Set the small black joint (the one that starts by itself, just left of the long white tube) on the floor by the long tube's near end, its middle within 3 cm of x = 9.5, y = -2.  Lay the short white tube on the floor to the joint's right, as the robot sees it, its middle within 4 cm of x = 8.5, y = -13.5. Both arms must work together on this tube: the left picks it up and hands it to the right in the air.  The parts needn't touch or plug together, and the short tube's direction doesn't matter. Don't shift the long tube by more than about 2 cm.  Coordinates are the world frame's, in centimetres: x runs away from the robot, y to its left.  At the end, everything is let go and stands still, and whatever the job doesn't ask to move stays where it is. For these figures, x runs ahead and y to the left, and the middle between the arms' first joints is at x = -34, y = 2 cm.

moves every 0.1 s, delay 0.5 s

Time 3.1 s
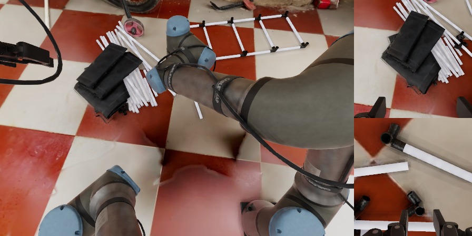C567 R497677371500600500564500423036 L412584323502588547600498499087

hold
hold
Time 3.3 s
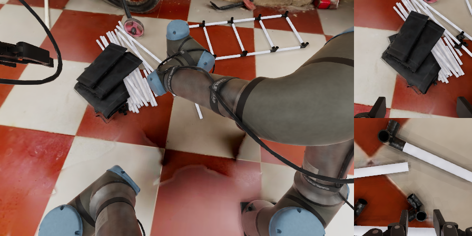C567 R497680372500600500564500423036 L412584323502588547600498499087

hold
hold
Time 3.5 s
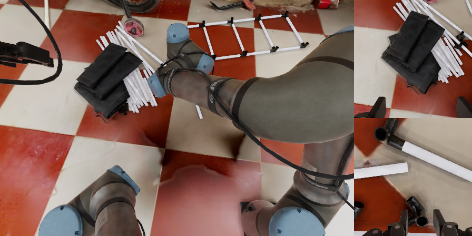C567 R497682372500600500564500423036 L412584323502588547600498499087

hold
R500500500500500500464 L506508504499499500460
R500499500500500500464 L512515507497497499460
R500499500500500500464 L524532514494495499460
R500499500500500500480 L531541519492493498460
R502488502500500500485 L539551523491491498466
